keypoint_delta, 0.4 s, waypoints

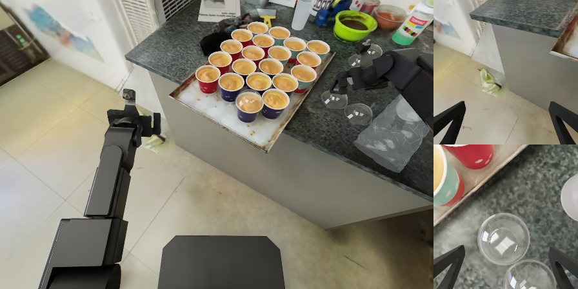R 437 468 484, -8 91 41, 98 0 19, 99. L -247 501 394, -8 52 85, 99 14 1, 99. Base. Camera 535, 0 87 49, 100 0 0

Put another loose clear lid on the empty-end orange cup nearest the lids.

R496501502494500498502500500 L500500500500500500500500500
